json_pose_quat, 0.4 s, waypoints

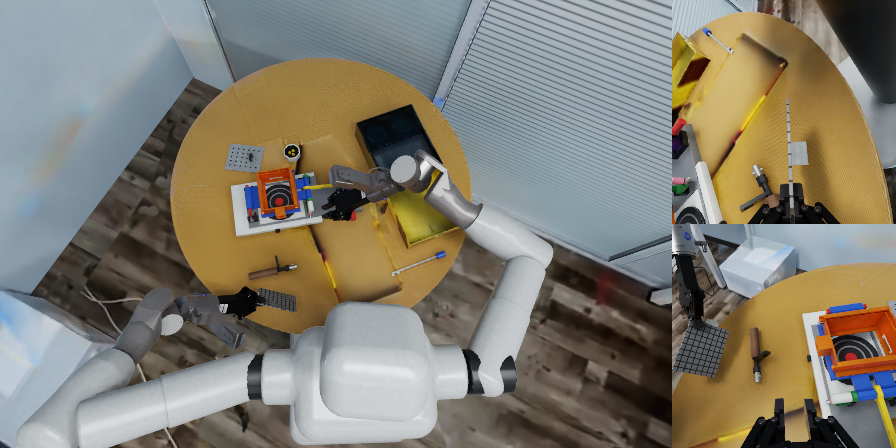R 398 68 237, -12 77 -62, 99 7 -10, 18. L 181 254 117, 14 -74 -66, -76 34 -55, 3. Camera 38 52 1227, 31 -1 -95, -2 -100 0
{"right": {"position": [0.398, 0.068, 0.237], "rotation": [0.348, -0.630, -0.644, -0.260], "gripper": 0.018}, "left": {"position": [0.181, 0.254, 0.117], "rotation": [0.114, 0.414, -0.812, 0.396], "gripper": 0.003}}

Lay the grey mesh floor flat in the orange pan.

{"right": {"position": [0.387, 0.062, 0.220], "rotation": [0.437, -0.676, -0.527, -0.273]}, "left": {"position": [0.209, 0.239, 0.123], "rotation": [0.225, 0.477, -0.748, 0.402], "gripper": 0.000}}
